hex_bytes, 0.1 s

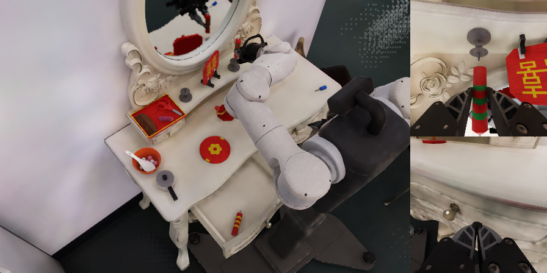R 468 1283 840, -73 54 43, 51 0 86, 0. L 132 1011 1039, -55 50 67, -78 0 -63, 22. Camera 1357, 0 85 52, 100 0 0

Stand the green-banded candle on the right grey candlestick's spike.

800800800800800800FFF8027FB7FF800800800FFF
